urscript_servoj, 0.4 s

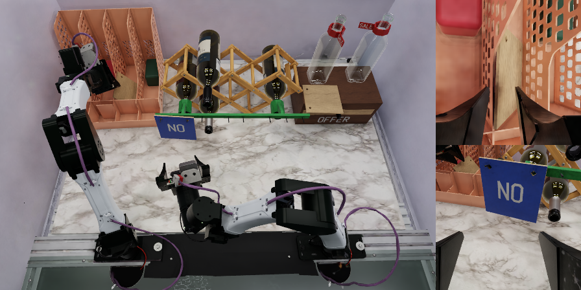R joints 84 117 63 72 69 -17, 198 143 187, 96 26 10, 26 -96 0, 85. L joints 17 122 100 -21 24 -6, 544 409 116, 76 -17 -63, 7 -94 34, 30. Camera -170 42 941, 49 -1 -87, -1 -100 0
servoj([1.4726, 2.0427, 1.1033, 1.2505, 1.2121, -0.2972]) # right
rq_move(4) # right
servoj([0.2901, 2.1246, 1.7374, -0.3729, 0.4227, -0.0977]) # left
rq_move(168) # left

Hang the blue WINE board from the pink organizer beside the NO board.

rq_move(2) # right
servoj([0.2754, 2.1223, 1.7287, -0.3672, 0.4245, -0.0948]) # left
